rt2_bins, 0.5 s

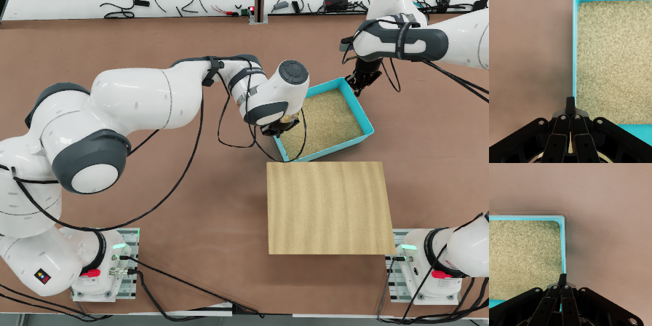R 531 -344 122, -26 -3 -97, 32 -94 -6, 1. L 372 -56 124, 1 2 -100, 34 -94 -1, 0. Camera -36 34 1033, 32 2 -95, 0 -100 -2

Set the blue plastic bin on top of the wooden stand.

0 120 126 130 129 129 132 97 131 119 132 109 125 130 95
